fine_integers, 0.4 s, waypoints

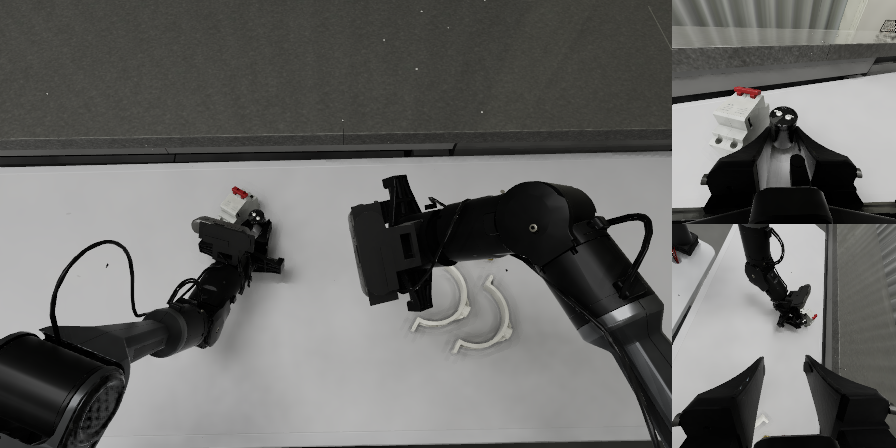R 328 -36 240, 20 58 -79, 91 19 38, 46. L 449 142 29, 89 -26 -39, -27 -96 1, 27. Camera 143 -10 726, 41 2 -91, 1 -100 -2
32817,-3597,23968,-16415,-22726,-9296,4567,44940,14210,2935,24705,-3402,16363,2695

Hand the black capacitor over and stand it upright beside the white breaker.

32814,-3580,23986,-16416,-22725,-9295,4610,45160,13845,2251,24525,-3639,16433,0
